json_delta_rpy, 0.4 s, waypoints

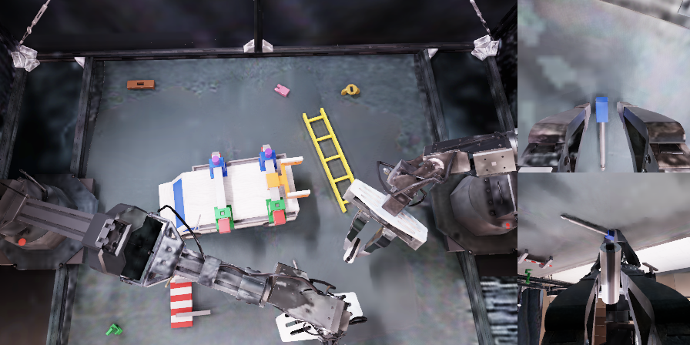R -93 -157 121, -46 40 -79, -63 -78 -3, 17. L -203 -83 13, -3 0 -100, -26 97 1, 30. Camera -188 29 822, 34 -2 -94, -3 -100 1

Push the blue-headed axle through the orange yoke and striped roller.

{"right": {"position": {"x": 0.2, "y": 0.0, "z": 0.0}, "rotation": {"roll": 0.0, "pitch": 0.1, "yaw": 0.0}, "grip": 0.00}, "left": {"position": {"x": 0.0, "y": 0.0, "z": -0.1}, "rotation": {"roll": 0.1, "pitch": 0.0, "yaw": -0.2}, "grip": 0.00}}
